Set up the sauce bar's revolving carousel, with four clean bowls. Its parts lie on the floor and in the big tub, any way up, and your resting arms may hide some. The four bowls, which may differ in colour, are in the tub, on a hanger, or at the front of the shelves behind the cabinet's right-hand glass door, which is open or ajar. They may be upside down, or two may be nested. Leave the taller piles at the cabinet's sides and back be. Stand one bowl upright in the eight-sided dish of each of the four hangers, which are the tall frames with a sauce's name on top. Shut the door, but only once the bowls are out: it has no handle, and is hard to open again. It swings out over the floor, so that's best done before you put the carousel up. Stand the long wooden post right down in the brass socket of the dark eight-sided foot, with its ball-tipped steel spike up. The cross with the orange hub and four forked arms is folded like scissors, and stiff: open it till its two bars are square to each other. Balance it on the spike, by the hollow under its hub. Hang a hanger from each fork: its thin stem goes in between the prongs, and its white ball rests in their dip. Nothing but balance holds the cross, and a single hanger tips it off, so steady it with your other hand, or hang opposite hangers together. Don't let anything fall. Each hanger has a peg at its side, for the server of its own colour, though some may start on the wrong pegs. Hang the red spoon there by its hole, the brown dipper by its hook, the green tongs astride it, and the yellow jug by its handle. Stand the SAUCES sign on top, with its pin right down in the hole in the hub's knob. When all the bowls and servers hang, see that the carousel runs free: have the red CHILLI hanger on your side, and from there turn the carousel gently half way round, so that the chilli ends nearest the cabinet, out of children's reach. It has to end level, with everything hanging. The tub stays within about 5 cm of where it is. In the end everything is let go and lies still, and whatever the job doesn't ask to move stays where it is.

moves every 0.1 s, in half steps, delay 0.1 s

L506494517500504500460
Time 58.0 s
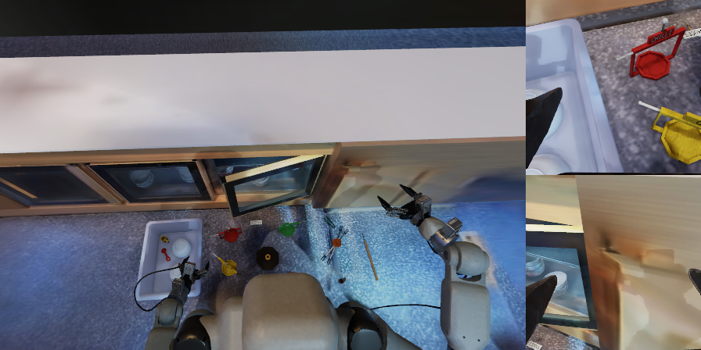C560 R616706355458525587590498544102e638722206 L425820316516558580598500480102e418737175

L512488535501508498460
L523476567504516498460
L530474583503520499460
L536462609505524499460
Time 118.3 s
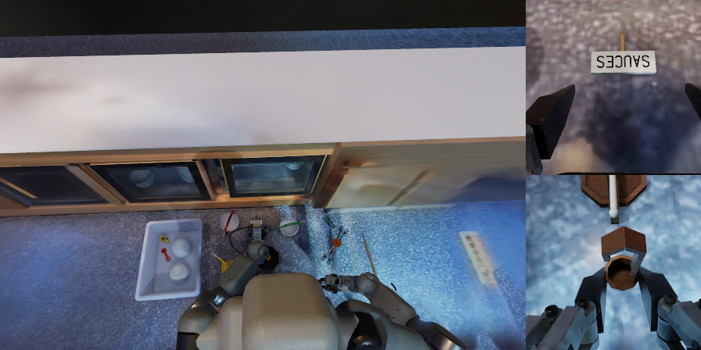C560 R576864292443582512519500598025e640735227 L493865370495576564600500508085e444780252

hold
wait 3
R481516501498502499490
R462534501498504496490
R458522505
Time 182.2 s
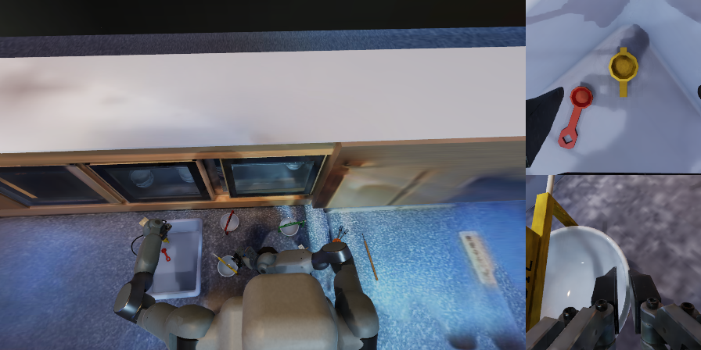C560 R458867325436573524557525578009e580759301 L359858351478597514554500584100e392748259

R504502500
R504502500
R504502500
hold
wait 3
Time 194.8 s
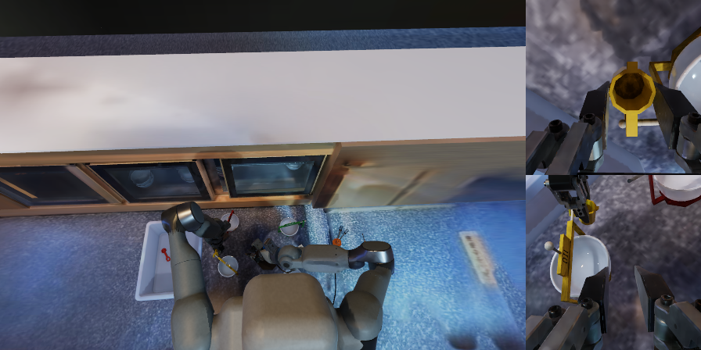C560 R481834326436573524557525578022e613744298 L438862330489598484579499439031e432701323

L504502498
L502502497
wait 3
L501500498498500499514
L501500498498500499508
L497500501500500500506
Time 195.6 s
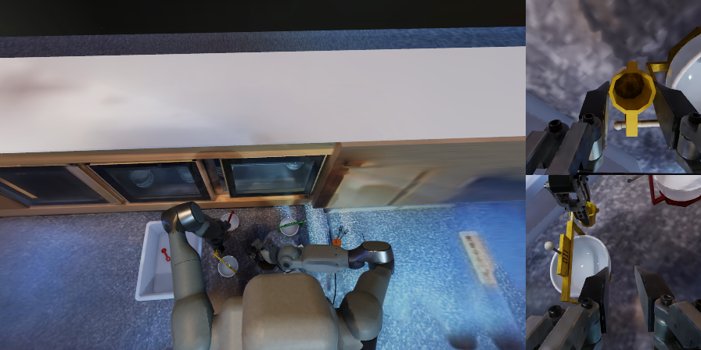C560 R481834326436573524557525578022e613744298 L439863329490598483579498439035e432701323

hold
hold
hold
hold
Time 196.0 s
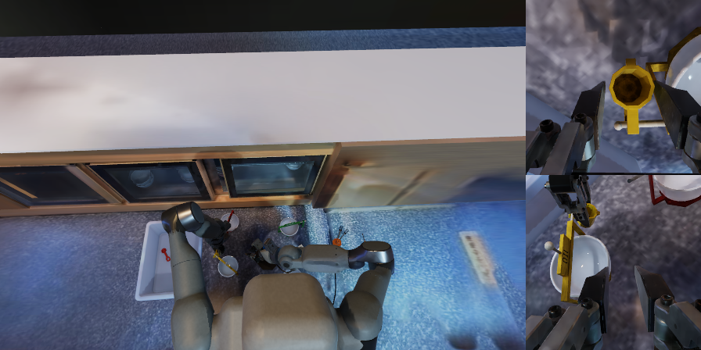C560 R481834326436573524557525578022e613744298 L439863329490598483579498439039e431701323

hold
L500482504
L503464506
L504446509
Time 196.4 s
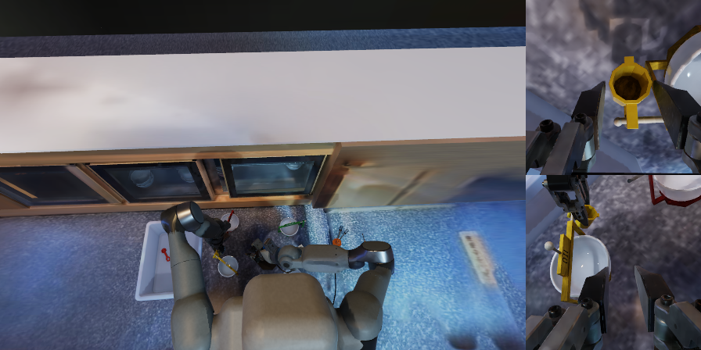C560 R481834326436573524557525578022e613744298 L439861330490598483579498439039e431699323

L504436505500504500500
L496434484500514500500
L490434466498522499500
L482432439497532498500
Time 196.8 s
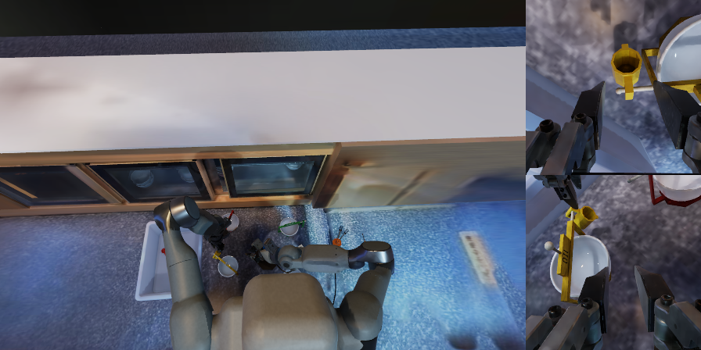C560 R481834326436573524557525578022e613744298 L439849329489598485574498433039e430687322

L479428430498540496500
L466436427497540498500
L457446435497538498500
L438464452500540500500
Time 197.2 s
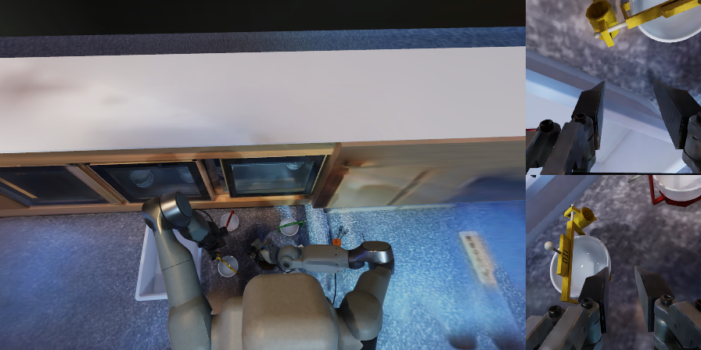C560 R481834326436573524557525578022e613744298 L433836318487598488552496415039e427674318

L420476463502542501500e461472472
L402488470502544504500e447486471
L395496478504544505500
L402498482508546510500
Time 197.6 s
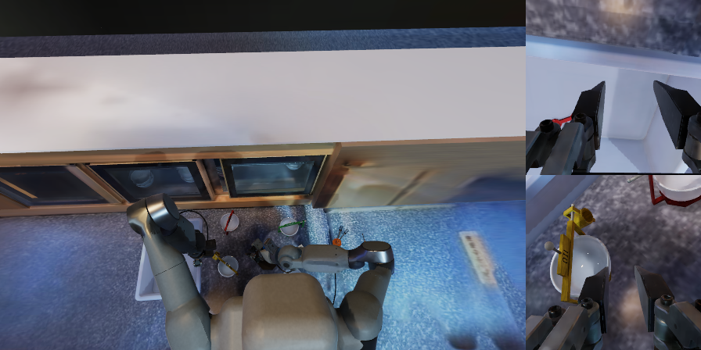C560 R481834326436573524557525578022e613744298 L417832312483599496520499402039e420668314

L409496482509548512500e459502479
L419498476508546514500e447508471
L421498481511538513500
L423500481508536514500
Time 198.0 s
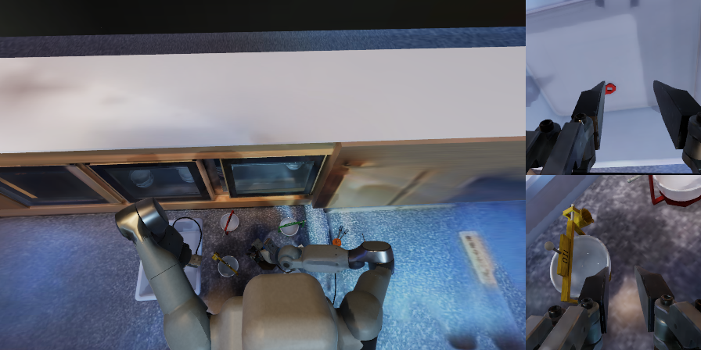C560 R481834326436573524557525578022e613744298 L399832311476596511485508402039e413669310

L419500476507534516500e452518472
L423502478507530516500e415518443
L429502482507522516500
L436510499507524516500
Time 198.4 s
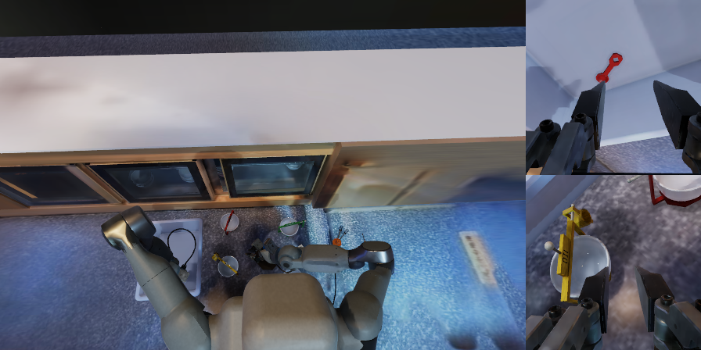C560 R481834326436573524557525578022e613744298 L384832308471593524459510409039e404673304

L439520506507526516500e460540474
L446540513509526517500
L458556524509524517500
L471566529504524516500
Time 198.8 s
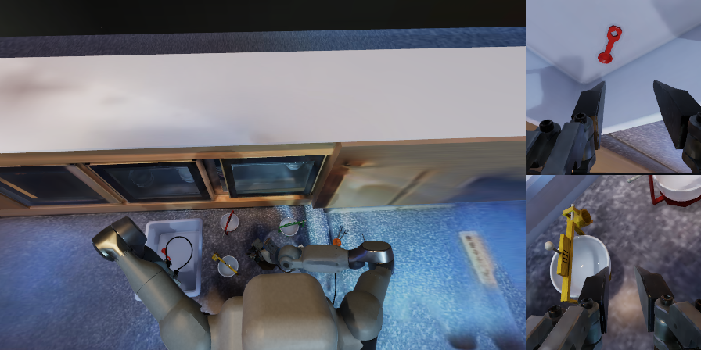C560 R481834326436573524557525578022e613744298 L373838310466587536441510420039e396683299

L478568534504522516500
L484568539505522515500e500588500
L485570538505522515500e532594521
L479564536506518513500
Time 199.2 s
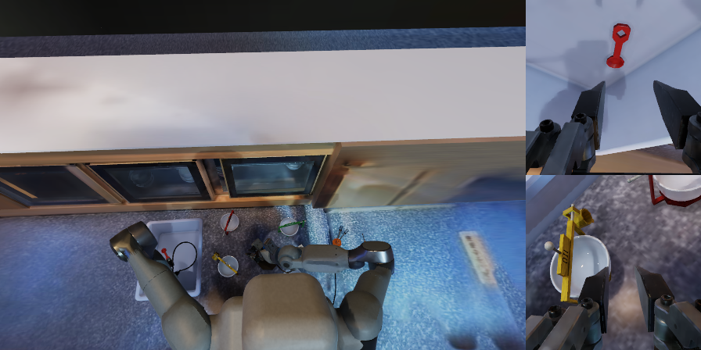C560 R481834326436573524557525578022e613744298 L369851316463582544429506430039e399701303

L488564537504524514500e589606545
L478548522504516514500e566586522
L490540517501516510500
L492520509501508505500
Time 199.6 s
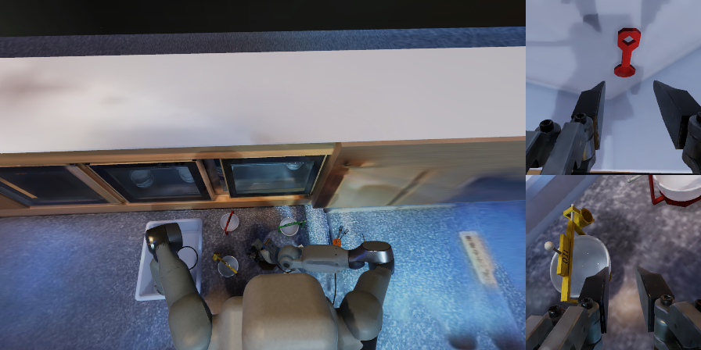C560 R481834326436573524557525578022e613744298 L367862323463577551421502439039e414719311

L495506504
L498500503
L498498503
L498498503
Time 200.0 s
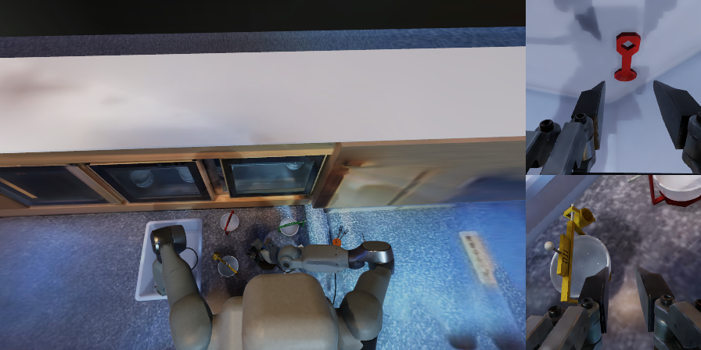C560 R481834326436573524557525578022e613744298 L366864323463576553419501441039e416722311

hold
hold
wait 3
L488518516500500500489
L479534527498500499489
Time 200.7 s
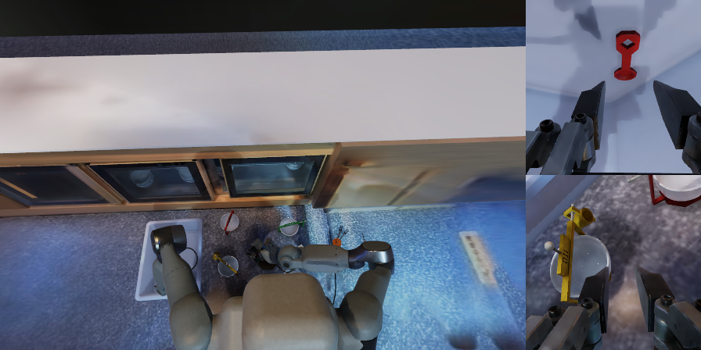C560 R481834326436573524557525578022e613744298 L365864324463576553419501441037e416723311

L482532527500500500492
L489526523e479516481
L490528517e474512478
L485520514
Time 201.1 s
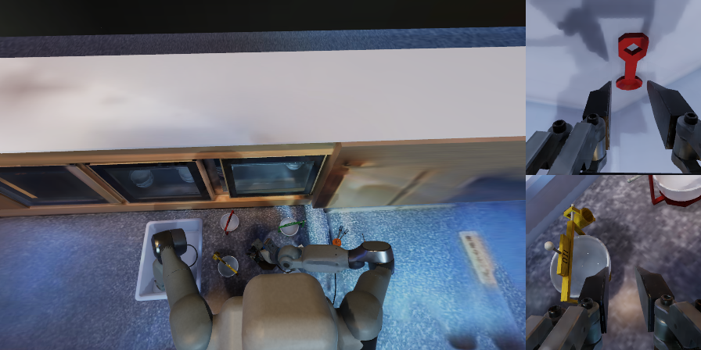C560 R481834326436573524557525578022e613744298 L362870329463577552419501442028e415727308

L491518511
L493516508
L494514506e481506484
L498508503e477498484
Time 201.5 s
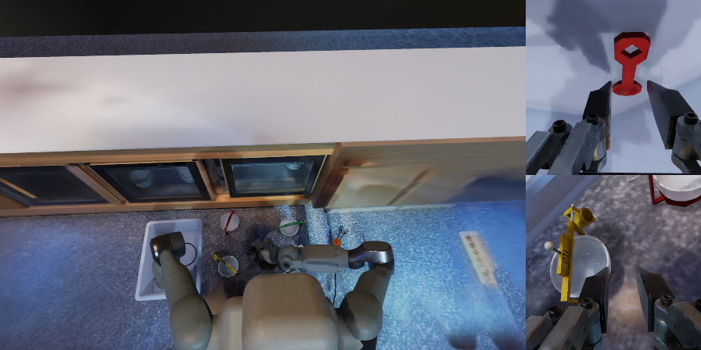C560 R481834326436573524557525578022e613744298 L360874331463577552419501441028e413730306

L492506502
L494510503
L495514504
L495510504
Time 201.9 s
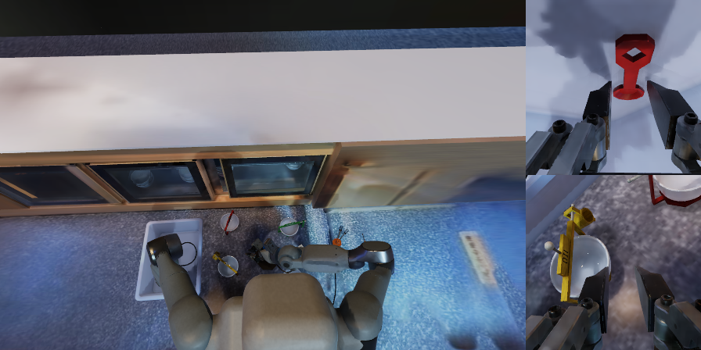C560 R481834326436573524557525578022e613744298 L359875332463576552419501441028e411730304

L499506502e489500491
Le488496493
L502502497
L502502497
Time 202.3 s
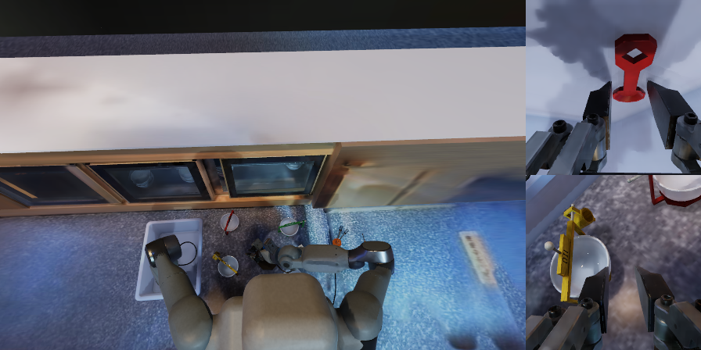C560 R481834326436573524557525578022e613744298 L359876333463576553419501441028e410731303

L502502497
L500502496
L500502496
L500502496
L500502496
L500502496
L500502496
L500502496
L500502496
L502502497
L502502497498500499472
L502502497498500499472
L498502496499500502482
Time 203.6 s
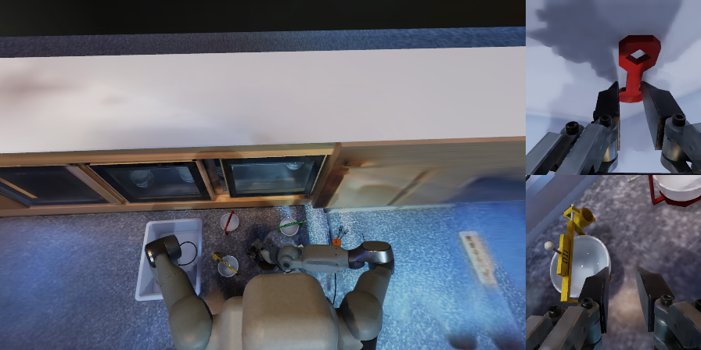C560 R481834326436573524557525578022e613744298 L359876333463577553419501441014e410731303

L498500496499500502491
L498500499500500500491
L500500500500500500491
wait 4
R517502498498500496500 L500482500
R535506500495500493500 L500462500
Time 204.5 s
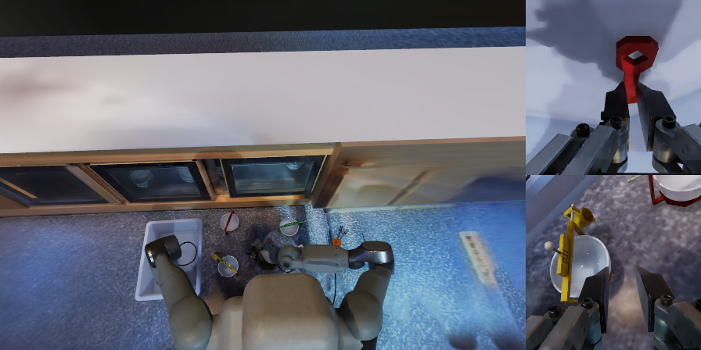C560 R481834326436573524557525578022e613744298 L359876333463577552419501441009e410731302

R564508501493500489500 L501432505500496496491
R584510498489500487500 L505416507502490492491
R611514500486502480500 L511402509505480484491e439378490
R624516498484502479500 L521396508504474477491e428364469
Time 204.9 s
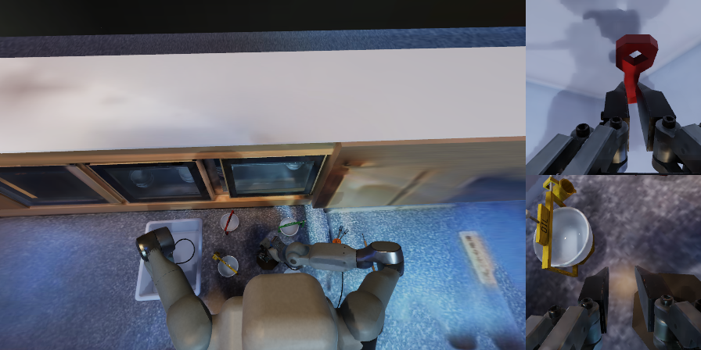C560 R497837325444581518560525576022e620738296 L360863332464578550422504437009e405715305

R630516500484504479500e552456470 L523380511508468470491
R634518500485506478500e548458470 L536372518509468468491
R631516502484508479500 L536374514509464468491
R631516502484508479500 L546384516509462466491e441378394
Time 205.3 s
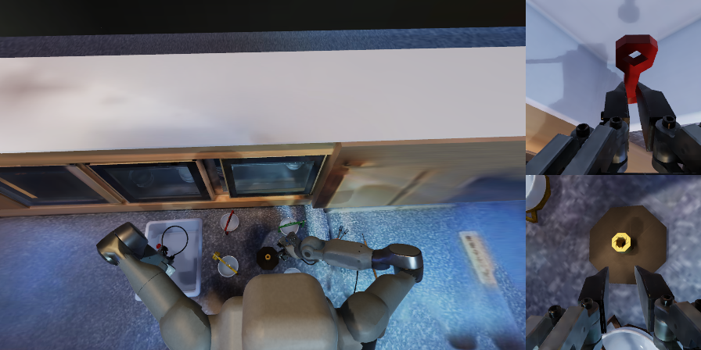C560 R524841324457590509566524571022e630729290 L365841332469584545441521422009e392688296

R635520503486510480500 L562406517509462466491e440414381
R635520503486510480500 L574424525511460462491
R637522499485512482500 L591446527511460462491
R635520503485514482500 L589460526510460464491
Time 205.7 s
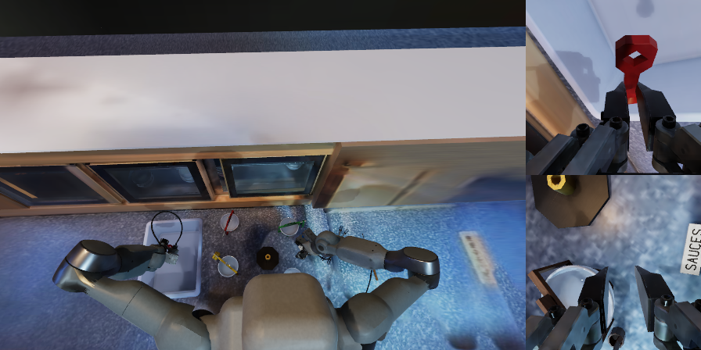C560 R551845324471596501574522564022e637721285 L377825333479589541473535410009e383672277

R641522501486516480500e513444505 L601478522510462464491e461532424
R640520506488516481500 L603486526510462464491e461552428
R644520503490516482500 L609492524509460461491
R642520502490518482500 L607492528511462462491
